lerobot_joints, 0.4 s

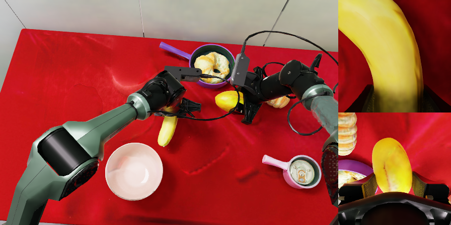R joints 7 119 -79 30 49 -91, 416 -182 85, 10 39 -91, -97 23 -1, 58. L joints -39 134 -103 5 56 -40, 375 0 65, 6 -6 -100, -5 -100 6, 36. Camera 73 -12 863, 35 2 -93, 7 -100 0
{"right_j1.pos": 6.8, "right_j2.pos": 119.2, "right_j3.pos": -79.4, "right_j4.pos": 29.6, "right_j5.pos": 49.0, "right_j6.pos": -90.7, "right_grip.pos": 58, "left_j1.pos": -39.2, "left_j2.pos": 133.6, "left_j3.pos": -102.5, "left_j4.pos": 4.9, "left_j5.pos": 56.0, "left_j6.pos": -39.9, "left_grip.pos": 36}

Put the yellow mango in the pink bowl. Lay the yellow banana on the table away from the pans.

{"right_j1.pos": 7.1, "right_j2.pos": 119.0, "right_j3.pos": -79.5, "right_j4.pos": 29.3, "right_j5.pos": 49.5, "right_j6.pos": -90.1, "right_grip.pos": 54, "left_j1.pos": -38.9, "left_j2.pos": 133.4, "left_j3.pos": -102.3, "left_j4.pos": 4.8, "left_j5.pos": 55.8, "left_j6.pos": -39.8, "left_grip.pos": 31}
